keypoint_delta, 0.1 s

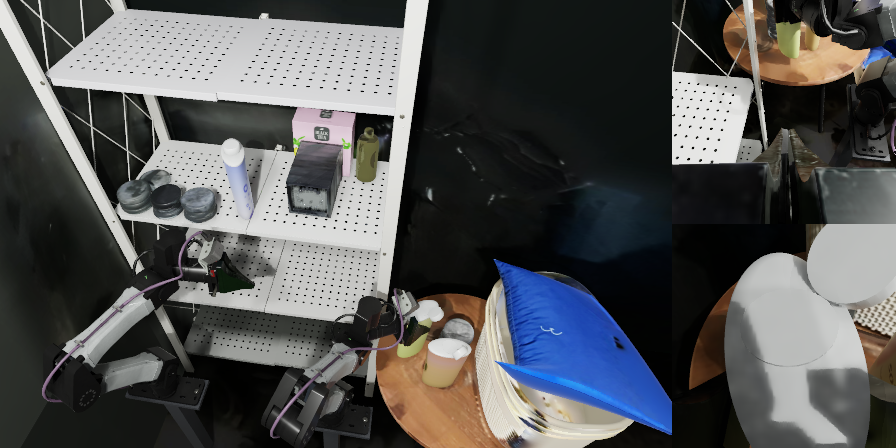R 232 1068 642, 93 10 35, 35 -2 -94, 48. L -212 927 663, 100 9 -4, -4 -1 -100, 0. Camera 1234, 0 73 68, 100 0 0

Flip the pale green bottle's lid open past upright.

R505513502512494465483496548 L500500500
